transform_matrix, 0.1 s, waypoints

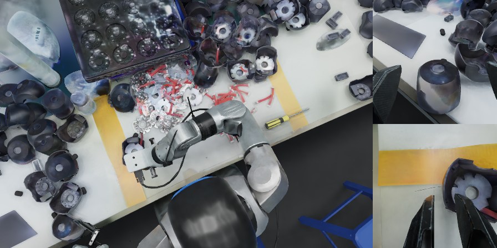R 197 106 68, 9 60 -80, 99 -16 0, 18. L 109 363 95, 79 56 -25, 58 -81 0, 81. Camera 102 8 958, 15 -8 -99, -47 -88 0
right matrix: 0.128 0.987 0.092 0.197 0.785 -0.158 0.599 0.106 0.606 -0.004 -0.795 0.068; gripper: 0.018
left matrix: 0.206 0.584 0.785 0.109 0.150 -0.812 0.564 0.363 0.967 0.001 -0.255 0.095; gripper: 0.081

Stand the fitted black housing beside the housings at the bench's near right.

right matrix: 0.125 0.988 0.089 0.198 0.784 -0.153 0.601 0.114 0.608 -0.005 -0.794 0.060
left matrix: 0.206 0.574 0.792 0.109 0.152 -0.819 0.554 0.363 0.967 0.007 -0.256 0.096; gripper: 0.082
